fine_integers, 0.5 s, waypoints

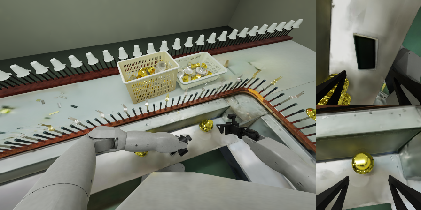R 429 -433 221, 63 12 -77, 17 -99 -1, 79. L 291 -93 119, 5 -8 -100, -85 -53 0, 90. Base. Head 0 58. Camera 160 61 945, 53 0 -85, 0 -100 0
42858,-43339,22072,-28800,-2436,-10464,7870,29065,-9274,11890,27068,-14965,1337,8962,0,0,0,0,10136

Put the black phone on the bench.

done
